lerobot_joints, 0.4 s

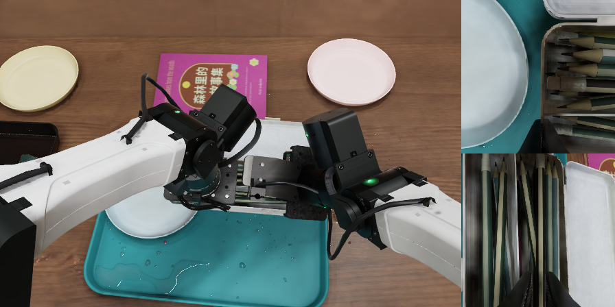R joints 26 86 45 -9 -11 -61, 326 -54 114, 47 45 -76, 87 -10 48, 11. L joints -35 103 70 -47 -8 -31, 312 61 92, 23 1 -97, -6 -100 -2, 2. Camera 1 -14 729, 52 5 -85, 4 -100 -4
{"right_j1.pos": 25.6, "right_j2.pos": 86.3, "right_j3.pos": 44.8, "right_j4.pos": -9.4, "right_j5.pos": -11.4, "right_j6.pos": -61.4, "right_grip.pos": 12, "left_j1.pos": -35.2, "left_j2.pos": 102.8, "left_j3.pos": 70.2, "left_j4.pos": -46.6, "left_j5.pos": -8.3, "left_j6.pos": -30.7, "left_grip.pos": 2}

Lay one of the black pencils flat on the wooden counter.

{"right_j1.pos": 25.6, "right_j2.pos": 87.7, "right_j3.pos": 45.2, "right_j4.pos": -8.1, "right_j5.pos": -11.3, "right_j6.pos": -61.4, "right_grip.pos": 11, "left_j1.pos": -35.2, "left_j2.pos": 102.8, "left_j3.pos": 70.2, "left_j4.pos": -46.6, "left_j5.pos": -8.3, "left_j6.pos": -30.7, "left_grip.pos": 0}
